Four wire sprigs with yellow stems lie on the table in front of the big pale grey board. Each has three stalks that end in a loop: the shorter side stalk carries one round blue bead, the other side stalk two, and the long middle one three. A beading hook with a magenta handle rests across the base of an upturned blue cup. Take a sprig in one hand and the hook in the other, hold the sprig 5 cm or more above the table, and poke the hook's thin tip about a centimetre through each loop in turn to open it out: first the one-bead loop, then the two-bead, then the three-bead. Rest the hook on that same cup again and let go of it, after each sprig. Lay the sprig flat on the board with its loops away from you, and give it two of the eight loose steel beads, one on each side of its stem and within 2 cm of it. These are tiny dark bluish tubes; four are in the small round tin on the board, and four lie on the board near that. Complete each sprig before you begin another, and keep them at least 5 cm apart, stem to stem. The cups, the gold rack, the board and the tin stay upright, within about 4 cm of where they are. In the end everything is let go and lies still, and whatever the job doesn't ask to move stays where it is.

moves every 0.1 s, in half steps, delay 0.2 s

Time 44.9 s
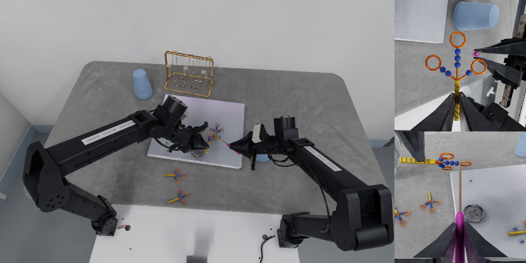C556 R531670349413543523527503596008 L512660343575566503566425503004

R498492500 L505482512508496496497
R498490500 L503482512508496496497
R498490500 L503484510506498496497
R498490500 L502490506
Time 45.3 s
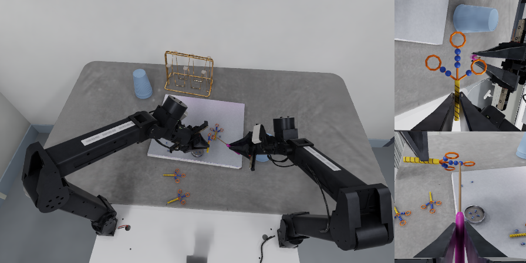C556 R531670349412542522526503597008 L512660344575566505565424505004

R498492500 L502494504
R500494500 L500496504
hold
hold
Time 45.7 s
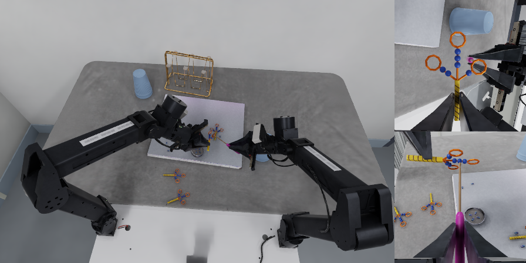C556 R531669349412541522525502597008 L512658345576564506564424504004

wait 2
R500500498
R500498496
R494494496
R488492497
R482488501
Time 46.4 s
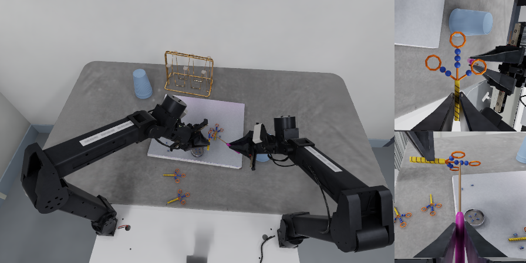C556 R531668349411541522525501597008 L512658345576564507564423504004

R483486509
R489490509
R494496506
R498500504
